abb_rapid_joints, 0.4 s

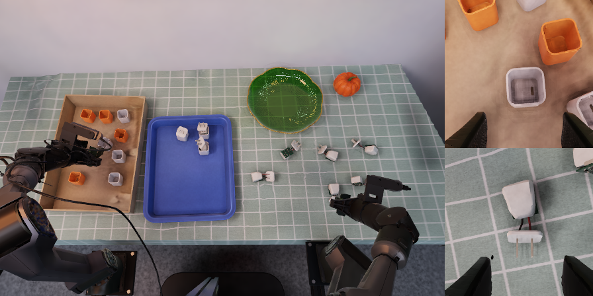R joints -48 51 -14 26 47 -48, 141 -342 81, 39 5 -92, -22 -96 -14, 41. L joints 29 97 -44 -57 35 99, 332 365 75, 49 -23 -84, -43 -90 0, 47. Camera -3 -2 900, 36 -1 -93, -4 -100 0
T_ROB_R: MoveAbsJ [-47.8,50.6,-14.0,25.7,46.6,-48.2], vmax, fine, tool0;
T_ROB_R: g_MoveTo 40.9;
T_ROB_L: MoveAbsJ [29.4,96.9,-44.4,-57.2,35.1,99.0], vmax, fine, tool0;
T_ROB_L: g_MoveTo 46.7;

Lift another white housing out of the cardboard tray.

T_ROB_R: MoveAbsJ [-36.6,61.2,-8.3,29.9,28.3,-45.2], vmax, fine, tool0;
T_ROB_R: g_MoveTo 41.9;
T_ROB_L: MoveAbsJ [24.3,103.5,-43.0,-69.3,26.3,104.2], vmax, fine, tool0;
T_ROB_L: g_MoveTo 41.7;
